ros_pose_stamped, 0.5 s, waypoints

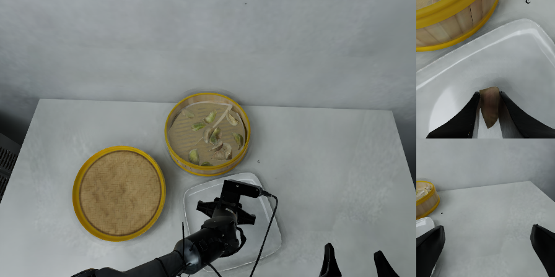R 177 -306 161, 96 -9 -26, -12 -99 -8, 102. L 302 -47 42, 46 -11 -88, -23 -97 0, 19. Camera 149 0 777, 43 1 -90, 2 -100 -1
right_pose: {position: {x: 0.1774, y: -0.3060, z: 0.1611}, orientation: {x: 0.792, y: -0.071, z: 0.607, w: 0.004}}
right_gripper: {position: 0.1016}
left_pose: {position: {x: 0.3017, y: -0.0465, z: 0.0418}, orientation: {x: 0.963, y: -0.114, z: 0.241, w: 0.027}}
left_gripper: {position: 0.0187}

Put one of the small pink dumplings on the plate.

right_pose: {position: {x: 0.1774, y: -0.3060, z: 0.1612}, orientation: {x: 0.792, y: -0.071, z: 0.607, w: 0.004}}
left_pose: {position: {x: 0.3010, y: -0.0453, z: 0.0198}, orientation: {x: 0.965, y: -0.112, z: 0.235, w: 0.028}}
left_gripper: {position: 0.0138}
